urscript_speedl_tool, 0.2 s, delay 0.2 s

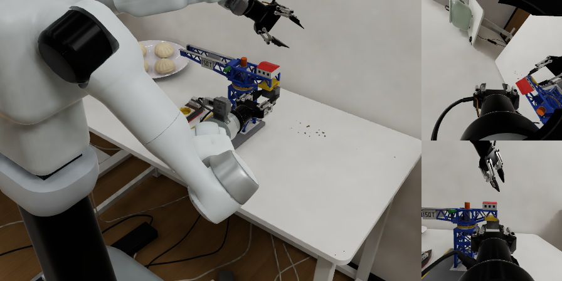R 170 755 1197, 62 2 78, 78 -3 -62, 46. L 228 587 1225, 79 60 16, -57 80 -17, 63. Camera 919, 0 61 79, 100 0 0

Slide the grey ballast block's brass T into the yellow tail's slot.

speedl(in_tool([-0.001, -0.018, -0.001, 0.00, 0.00, 0.00]), a=5) # right
rq_move(134) # right
speedl(in_tool([0.000, 0.000, 0.000, 0.00, 0.00, 0.00]), a=5) # left
rq_move(77) # left
